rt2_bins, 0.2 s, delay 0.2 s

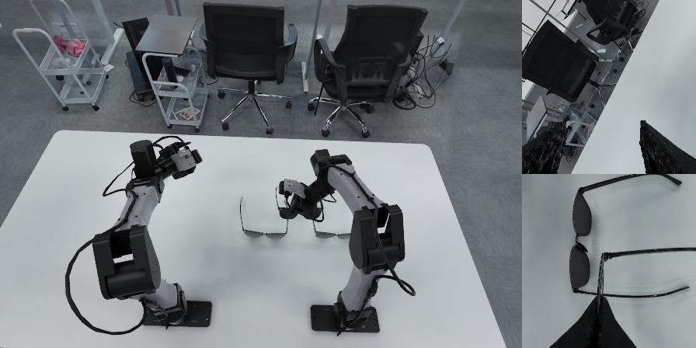R 298 -87 108, -19 56 -81, 96 -4 -26, 2. L 453 244 206, 79 -50 -36, -59 -46 -67, 60. Camera -96 19 936, 54 0 -84, 3 -100 2

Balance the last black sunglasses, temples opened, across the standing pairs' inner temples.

0 128 128 128 128 128 128 255 128 128 128 128 128 128 91
